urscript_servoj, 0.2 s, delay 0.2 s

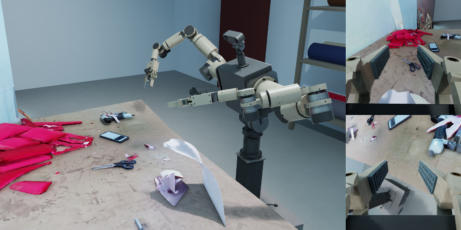R joints 71 42 77 75 17 61 -69, 517 -495 209, 37 57 -73, 40 -81 -43, 50. L joints -83 28 71 -102 -13 -24 -84, 664 358 363, 69 -67 -28, -72 -67 -18, 46. Base. Head 0 34. Camera 1140 1622 808, -33 -88 -34, -94 35 0
servoj([1.2469, 0.7283, 1.3510, 1.3052, 0.2978, 1.0595, -1.1956]) # right
rq_move(85) # right
servoj([-1.4473, 0.4961, 1.2476, -1.7784, -0.2200, -0.4129, -1.4745]) # left
rq_move(101) # left
set_base([0.000, 0.000, 0.0000])
set_head([0.0003, 0.5997])

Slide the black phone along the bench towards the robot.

rq_move(88) # right
rq_move(103) # left
set_base([0.020, 0.002, -0.0018])
set_head([0.0000, 0.5983])
